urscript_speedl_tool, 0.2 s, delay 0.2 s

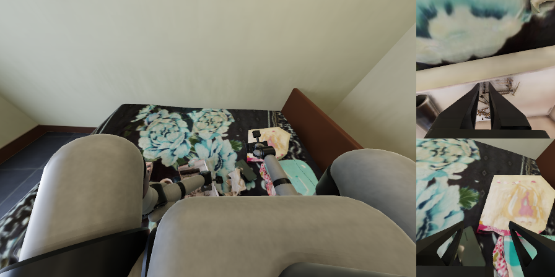R 335 623 522, 13 67 73, 98 -21 1, 89. L 3 807 298, 5 100 -1, 14 -2 -99, 17. Base. Camera 824, 1 73 68, 100 -2 0

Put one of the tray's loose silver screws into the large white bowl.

speedl(in_tool([0.000, 0.000, 0.000, 0.00, 0.00, 0.00]), a=5) # right
rq_move(2) # right
speedl(in_tool([0.000, 0.000, 0.000, 0.00, 0.00, 0.00]), a=5) # left
rq_move(243) # left
set_base([0.000, 0.000, 0.00])
